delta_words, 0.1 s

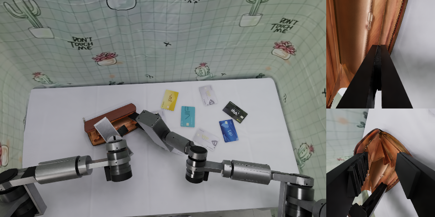R -98 781 284, -66 54 52, 43 84 -34, 40. L -188 808 231, -25 91 34, 57 42 -70, 0. Camera 832, 0 92 39, 100 0 0

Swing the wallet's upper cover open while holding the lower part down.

R left 4 up 9 away 9 tipaway 0 open 30 L left 1 down 2 tipnear 1
